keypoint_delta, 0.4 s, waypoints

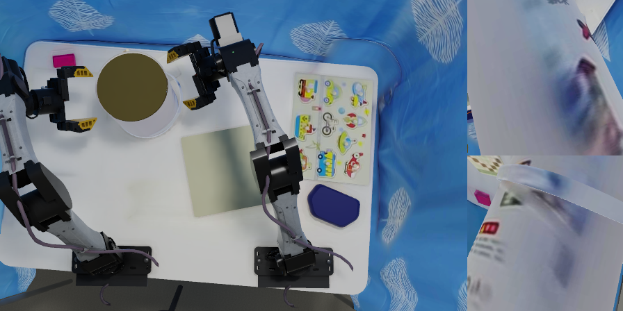R -129 1217 350, -78 62 -10, 35 29 -89, 94. L -341 1207 305, 75 62 24, -3 -32 95, 94. Camera 1364, 0 99 14, 100 0 0

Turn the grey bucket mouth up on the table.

R492497503496493497497496498 L503504503504493500507492500
